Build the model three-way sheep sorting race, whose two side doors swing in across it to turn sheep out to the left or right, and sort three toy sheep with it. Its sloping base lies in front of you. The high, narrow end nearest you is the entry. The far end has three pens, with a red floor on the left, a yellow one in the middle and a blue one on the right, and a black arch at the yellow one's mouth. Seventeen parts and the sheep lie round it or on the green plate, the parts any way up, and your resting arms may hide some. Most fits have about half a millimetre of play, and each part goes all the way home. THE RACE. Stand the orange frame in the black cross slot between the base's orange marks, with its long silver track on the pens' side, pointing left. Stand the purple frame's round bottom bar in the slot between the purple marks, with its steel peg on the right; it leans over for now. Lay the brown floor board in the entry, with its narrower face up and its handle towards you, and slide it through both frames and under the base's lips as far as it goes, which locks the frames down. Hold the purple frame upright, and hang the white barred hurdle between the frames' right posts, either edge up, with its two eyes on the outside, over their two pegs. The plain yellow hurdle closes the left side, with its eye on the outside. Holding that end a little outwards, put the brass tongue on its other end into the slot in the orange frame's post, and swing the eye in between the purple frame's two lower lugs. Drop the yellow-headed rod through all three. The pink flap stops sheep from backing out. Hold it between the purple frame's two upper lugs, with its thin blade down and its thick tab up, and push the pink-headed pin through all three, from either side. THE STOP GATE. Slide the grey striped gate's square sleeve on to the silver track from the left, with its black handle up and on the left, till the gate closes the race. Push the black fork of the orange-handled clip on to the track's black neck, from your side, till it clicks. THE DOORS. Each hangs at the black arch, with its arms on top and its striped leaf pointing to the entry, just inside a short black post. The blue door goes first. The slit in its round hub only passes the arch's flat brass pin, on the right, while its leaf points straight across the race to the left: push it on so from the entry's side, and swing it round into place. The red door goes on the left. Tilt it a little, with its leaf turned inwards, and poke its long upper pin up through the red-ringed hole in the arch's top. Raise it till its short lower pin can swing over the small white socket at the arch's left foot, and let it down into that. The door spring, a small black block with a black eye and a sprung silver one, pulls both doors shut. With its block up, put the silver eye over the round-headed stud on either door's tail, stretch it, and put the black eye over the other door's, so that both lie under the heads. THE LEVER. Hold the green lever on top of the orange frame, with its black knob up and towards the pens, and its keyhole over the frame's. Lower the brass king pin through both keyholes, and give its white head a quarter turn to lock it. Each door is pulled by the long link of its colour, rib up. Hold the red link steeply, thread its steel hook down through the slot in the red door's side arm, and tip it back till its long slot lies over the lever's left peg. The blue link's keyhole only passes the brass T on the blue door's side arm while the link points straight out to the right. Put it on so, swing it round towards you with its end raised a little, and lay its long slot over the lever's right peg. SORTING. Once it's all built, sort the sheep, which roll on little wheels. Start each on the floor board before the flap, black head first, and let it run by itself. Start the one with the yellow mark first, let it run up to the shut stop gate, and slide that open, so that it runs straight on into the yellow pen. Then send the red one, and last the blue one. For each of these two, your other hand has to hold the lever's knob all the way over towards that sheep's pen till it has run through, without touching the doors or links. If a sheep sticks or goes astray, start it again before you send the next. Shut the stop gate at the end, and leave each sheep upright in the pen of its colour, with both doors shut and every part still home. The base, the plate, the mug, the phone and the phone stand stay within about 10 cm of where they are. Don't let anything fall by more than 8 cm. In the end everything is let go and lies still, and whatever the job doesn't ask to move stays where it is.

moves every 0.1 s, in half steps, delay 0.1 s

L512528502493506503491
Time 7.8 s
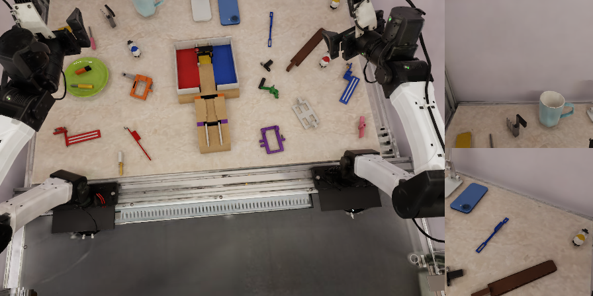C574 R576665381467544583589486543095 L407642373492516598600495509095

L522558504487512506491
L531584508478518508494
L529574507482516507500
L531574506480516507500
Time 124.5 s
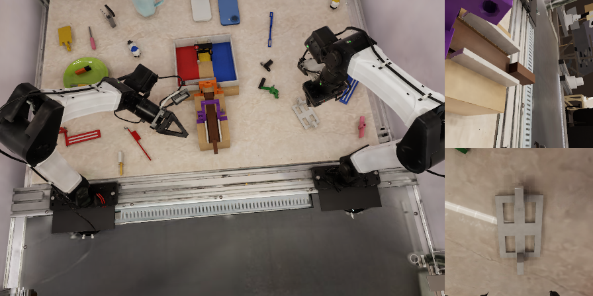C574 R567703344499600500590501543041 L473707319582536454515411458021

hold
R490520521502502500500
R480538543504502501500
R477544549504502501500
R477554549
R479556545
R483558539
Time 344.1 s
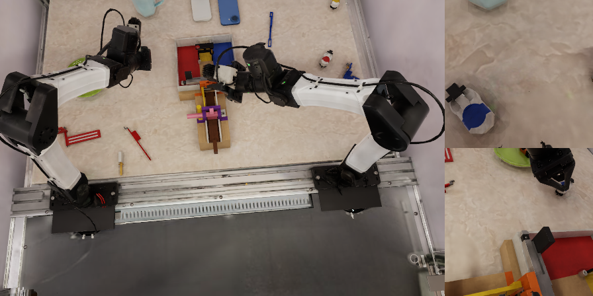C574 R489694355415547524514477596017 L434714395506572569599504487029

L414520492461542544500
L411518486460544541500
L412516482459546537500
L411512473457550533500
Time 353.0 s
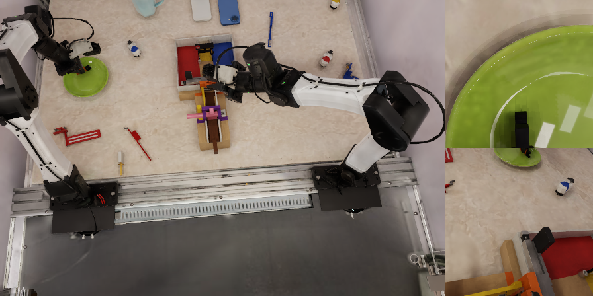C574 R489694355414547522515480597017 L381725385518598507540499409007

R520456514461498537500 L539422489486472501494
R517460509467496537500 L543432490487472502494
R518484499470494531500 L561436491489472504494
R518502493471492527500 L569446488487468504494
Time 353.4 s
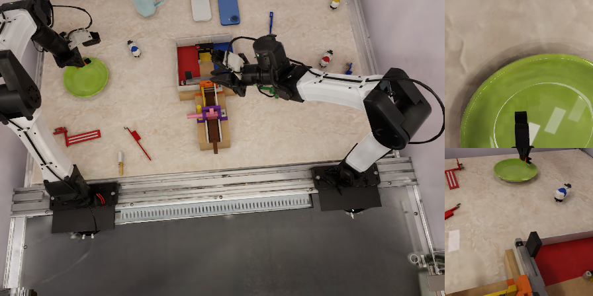C574 R492690358409537518518498598017 L387716386519598504550494414007

R521518494471492525500 L576444487487464506494
R517518497476494520500 L554452492493470507494
R523538494474494518500 L555456490492468509494
R528550489473492515500 L554460483490466510494
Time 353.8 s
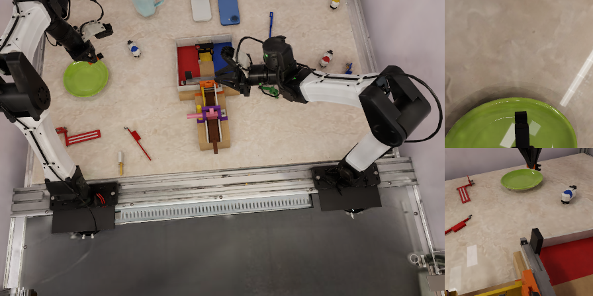C574 R495691358406531513517509598017 L399712385519598501558489420007

R537564488468492517500 L566454486492462513494
R530550491475494512500 L550458491496470511494
R516524493484494511500 L556464484494468511494
R504498491494494509500 L555466480494464511494
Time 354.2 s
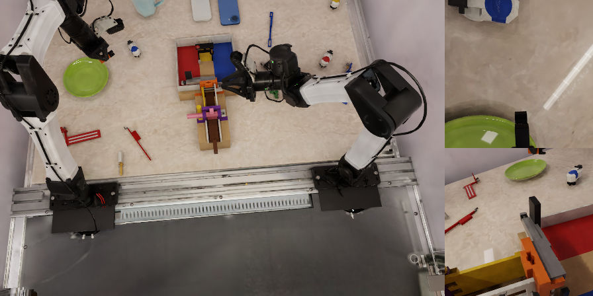C574 R499701358404528509516523596017 L410708384517599499569487428007

R501492494499494508500 L562464481494460511494
R503502494497496504500 L545468486498468512494
R505506495 L554470482498468512494
R505508497 L555474478496466511494
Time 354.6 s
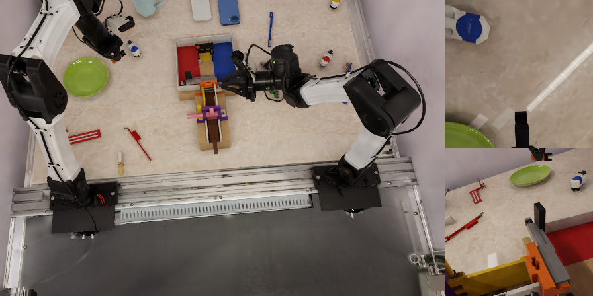C574 R499699357403524507513523596017 L421704382515599497578486439007

R507510497 L564472473495460513494
R504512499 L546476482500468512494
R502508498 L551482477498468512494
L550488473498464512494
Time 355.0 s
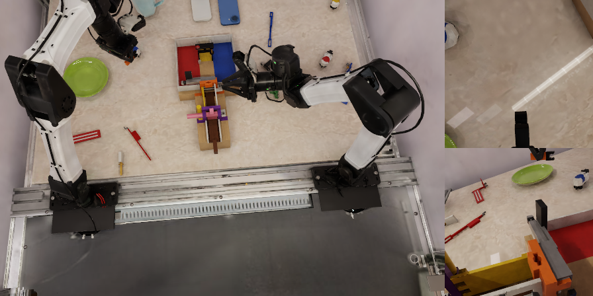C574 R499700357403524506512525596017 L432701378513599496586487450007

L559486468497460514494
L542488479500468512494
L550488473502468513494
L548494470502464513494
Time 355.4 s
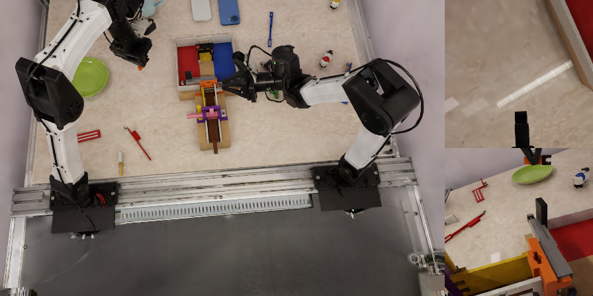C574 R500700357403524506512525596017 L442700373511599495592488462007

L556500463501460514494
L538500472502468513494
L543500467502470513494
L541502465502468513494
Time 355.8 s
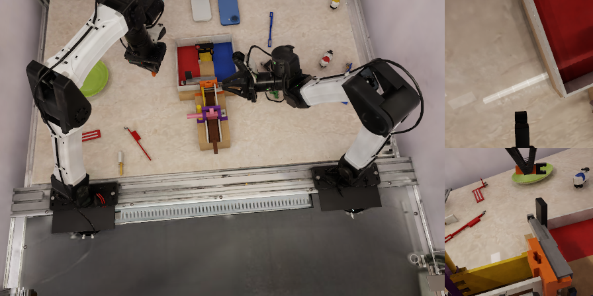C574 R500700357403524506512525596017 L453700367509599494597490476007

L546504460502466513494
L554506451503466515494
L559508444503464515494
L538508460504470513494
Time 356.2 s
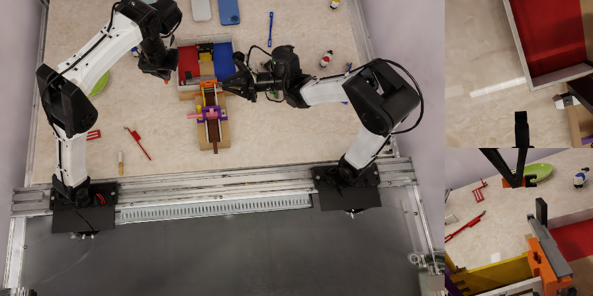C574 R500700357403524506512525596017 L463700359507600494599493489007

L527512466504472513494
L522514471504472513494
L510514481506478511494
L514518480506480511494
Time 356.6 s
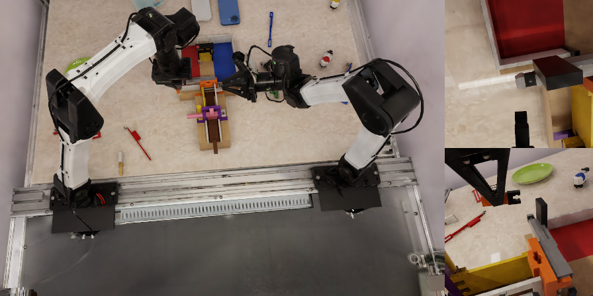C574 R500700357403524506512525596017 L469700354505600494600495499007

L518520481506482509494
L514514490509484508494
L513522498509488508494
L508528503509490508494
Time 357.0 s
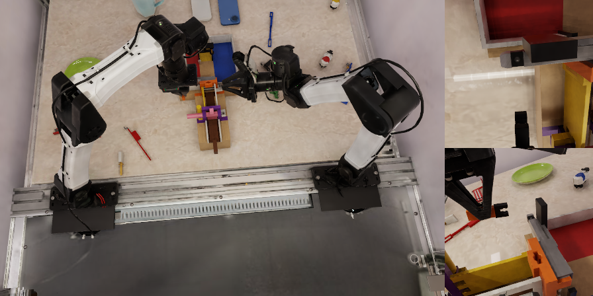C574 R500700357403524506512525596017 L472701349504600493600497506007

L502528509509492508494
L496532511509494508494
L493530517509496508494
L490530521509498508494
